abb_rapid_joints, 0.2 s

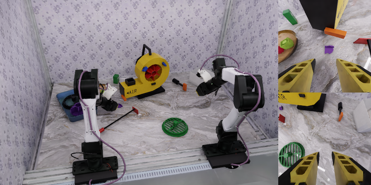R joints -8 68 47 -37 -21 -29, 302 -285 147, 54 28 -79, 45 -89 -1, 28. L joints -5 105 46 11 31 36, 408 197 44, 54 -54 -64, -75 -65 -9, 48. Camera -735 226 941, 80 -13 -58, -16 -99 0
T_ROB_R: MoveAbsJ [-7.9,68.1,47.3,-37.0,-21.2,-29.1], vmax, fine, tool0;
T_ROB_R: g_MoveTo 28.4;
T_ROB_L: MoveAbsJ [-4.8,104.7,46.0,10.8,31.2,36.5], vmax, fine, tool0;
T_ROB_L: g_MoveTo 47.8;

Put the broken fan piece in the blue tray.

T_ROB_L: MoveAbsJ [-5.2,104.2,46.0,11.2,32.1,35.4], vmax, fine, tool0;
T_ROB_L: g_MoveTo 48.4;
